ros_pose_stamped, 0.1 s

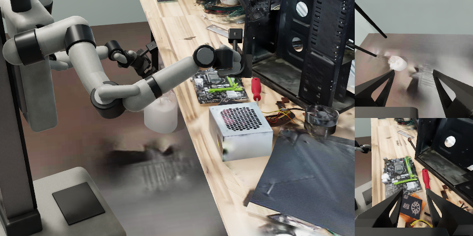R 569 -380 137, 49 61 -62, 81 -59 7, 53. L 595 270 -206, 76 12 -64, -3 -97 -22, 89. Base. Camera -345 -1690 1067, 39 72 -57, 88 -47 0
right_pose: {position: {x: 0.5688, y: -0.3801, z: 0.1369}, orientation: {x: -0.794, y: -0.421, z: -0.403, w: 0.172}}
right_gripper: {position: 0.0528}
left_pose: {position: {x: 0.5953, y: 0.2701, z: -0.2057}, orientation: {x: -0.903, y: 0.061, z: -0.414, w: 0.095}}
left_gripper: {position: 0.0891}
base: {forward: 0.0000, left: 0.0000, turn_left: 0.000}

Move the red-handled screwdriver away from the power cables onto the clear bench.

right_pose: {position: {x: 0.5689, y: -0.3803, z: 0.1369}, orientation: {x: -0.794, y: -0.421, z: -0.403, w: 0.172}}
right_gripper: {position: 0.0540}
left_pose: {position: {x: 0.5954, y: 0.2703, z: -0.2055}, orientation: {x: -0.903, y: 0.061, z: -0.415, w: 0.096}}
base: {forward: 0.0104, left: -0.0021, turn_left: 0.011}
